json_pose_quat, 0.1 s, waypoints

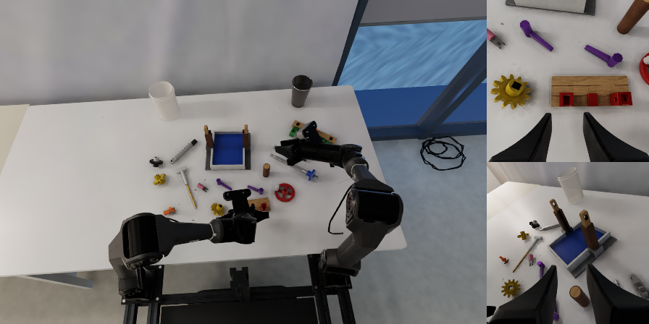R 370 -174 188, 45 79 -41, 74 -59 -33, 31. L 186 -27 74, 49 3 -87, 6 -100 0, 34. Camera -124 -39 979, 49 0 -87, -5 -100 -3
{"right": {"position": [0.370, -0.174, 0.188], "rotation": [0.354, -0.791, -0.281, -0.412], "gripper": 0.031}, "left": {"position": [0.186, -0.027, 0.074], "rotation": [0.010, -0.966, -0.031, -0.255], "gripper": 0.034}}

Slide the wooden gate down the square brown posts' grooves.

{"right": {"position": [0.369, -0.175, 0.188], "rotation": [0.353, -0.789, -0.283, -0.416]}, "left": {"position": [0.187, -0.028, 0.074], "rotation": [0.009, -0.967, -0.036, -0.251], "gripper": 0.036}}
